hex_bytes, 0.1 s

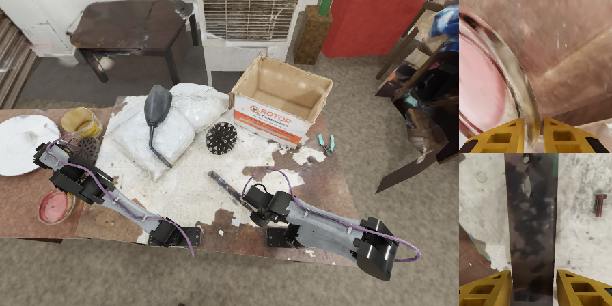R 118 863 171, -13 99 10, 67 1 74, 29. L -653 865 263, -25 88 -40, 61 46 64, 9. Camera 950, 0 89 46, 100 0 0

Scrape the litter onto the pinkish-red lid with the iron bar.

7E08237FF7C68048E5FFF7BB83E7C5809818813FFF
